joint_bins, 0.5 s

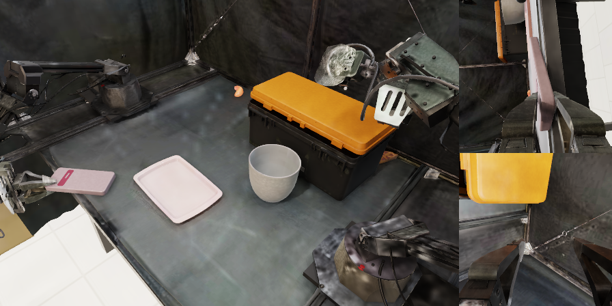R joints -25 -55 42 -39 73 -33, 197 -365 292, 73 13 -67, 66 12 74, 58. L joints -76 69 -35 55 119 -48, -348 229 10, 83 -54 -14, -12 7 -99, 17. Camera -435 -523 610, 54 55 -63, 72 -70 0

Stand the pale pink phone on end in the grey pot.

128 128 128 128 128 128 231 129 111 161 153 133 129 0
